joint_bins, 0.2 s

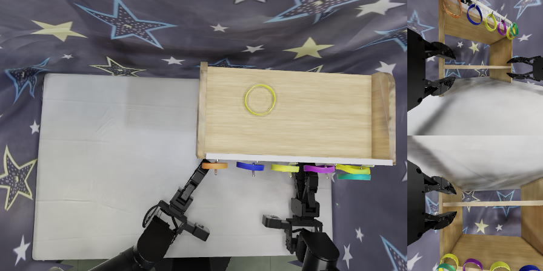R joints 25 -37 38 -73 39 17 -68, 249 -352 95, 100 -4 0, 0 0 100, 53. L joints 5 19 -70 -70 -66 28 48, 252 -43 95, 82 -57 -1, -1 0 -100, 54. Camera 292 -1 852, 6 -4 -100, 0 -100 4

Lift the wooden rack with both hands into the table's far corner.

130 128 128 128 128 128 125 130 130 130 128 126 128 129 129 132
